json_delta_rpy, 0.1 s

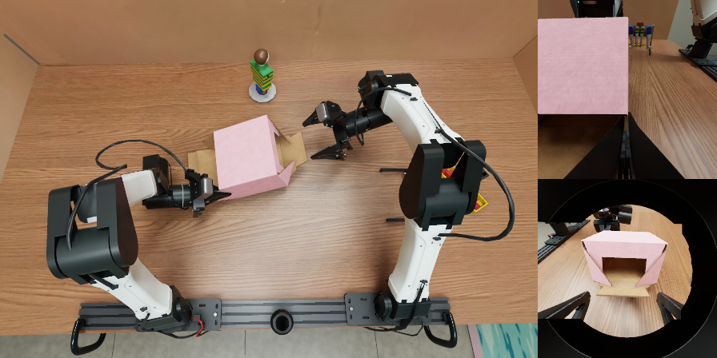R 399 -83 132, -12 88 -46, 99 14 0, 93. L 287 136 60, 12 -95 -29, -99 -12 0, 3. Camera 55 32 784, 35 -1 -94, -3 -100 0

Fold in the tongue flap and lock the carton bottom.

{"right": {"position": {"x": -1.8, "y": 0.2, "z": 0.6}, "rotation": {"roll": -0.1, "pitch": 0.3, "yaw": -0.2}}, "left": {"grip": 0.00}}
